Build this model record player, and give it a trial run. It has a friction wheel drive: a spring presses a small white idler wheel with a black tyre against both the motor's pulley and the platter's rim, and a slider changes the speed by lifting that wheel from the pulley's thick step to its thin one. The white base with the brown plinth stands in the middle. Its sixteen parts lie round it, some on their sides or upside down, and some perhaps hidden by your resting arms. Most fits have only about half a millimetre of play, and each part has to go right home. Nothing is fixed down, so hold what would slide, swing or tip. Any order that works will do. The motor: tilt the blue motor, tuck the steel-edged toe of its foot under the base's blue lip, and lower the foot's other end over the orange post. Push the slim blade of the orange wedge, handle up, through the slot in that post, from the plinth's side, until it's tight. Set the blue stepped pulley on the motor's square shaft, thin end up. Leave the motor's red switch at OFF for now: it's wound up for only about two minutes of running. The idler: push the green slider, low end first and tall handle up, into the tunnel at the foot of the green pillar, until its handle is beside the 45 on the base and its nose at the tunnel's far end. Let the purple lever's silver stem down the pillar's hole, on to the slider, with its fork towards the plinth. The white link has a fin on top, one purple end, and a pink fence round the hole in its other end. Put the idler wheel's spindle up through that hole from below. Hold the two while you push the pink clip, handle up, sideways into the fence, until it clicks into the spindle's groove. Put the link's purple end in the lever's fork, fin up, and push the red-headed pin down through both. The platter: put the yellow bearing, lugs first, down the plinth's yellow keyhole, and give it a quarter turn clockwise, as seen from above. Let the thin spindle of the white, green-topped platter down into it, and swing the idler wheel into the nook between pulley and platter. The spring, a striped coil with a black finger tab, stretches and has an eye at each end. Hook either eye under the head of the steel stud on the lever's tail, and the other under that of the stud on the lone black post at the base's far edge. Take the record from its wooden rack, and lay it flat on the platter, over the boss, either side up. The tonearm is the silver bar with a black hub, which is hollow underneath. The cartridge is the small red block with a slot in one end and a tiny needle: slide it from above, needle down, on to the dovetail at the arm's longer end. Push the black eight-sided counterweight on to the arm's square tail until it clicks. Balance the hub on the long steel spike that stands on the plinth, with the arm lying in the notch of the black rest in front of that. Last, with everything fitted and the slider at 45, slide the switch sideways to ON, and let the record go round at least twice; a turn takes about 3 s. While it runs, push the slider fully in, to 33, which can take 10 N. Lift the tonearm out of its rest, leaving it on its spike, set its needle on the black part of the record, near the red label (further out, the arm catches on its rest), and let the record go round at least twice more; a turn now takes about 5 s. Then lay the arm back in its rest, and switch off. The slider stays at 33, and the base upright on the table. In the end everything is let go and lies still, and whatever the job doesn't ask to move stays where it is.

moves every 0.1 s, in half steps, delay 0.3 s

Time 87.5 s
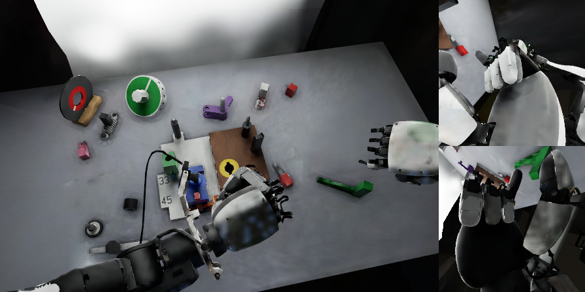C565 R588637302487594467593501464034 L514627291534588535590459516032

L439490501490490497500
L439490501490490497500
L434490496485490494500
L422488494483488491500
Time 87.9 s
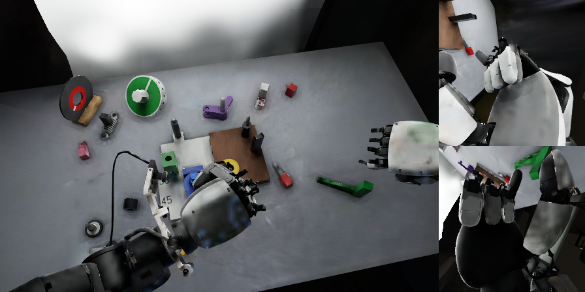C565 R588637302487594467593501464034 L503625290537589528586456526032

L439488501490490497500
L437490503492490499505
L434490498487490494505
L422488496483488493500
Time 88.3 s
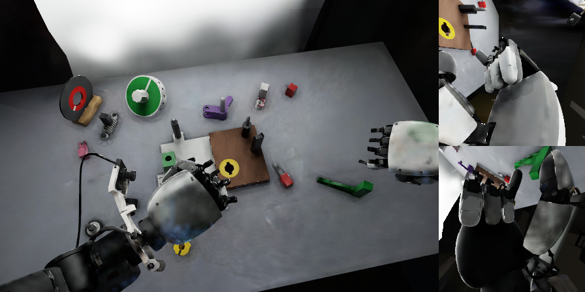C565 R588637302487594467593501464034 L493624289541589520581454536033

L435490502490488498500
L435488502492488499500
L430488497485488494500
L417488498483488493500
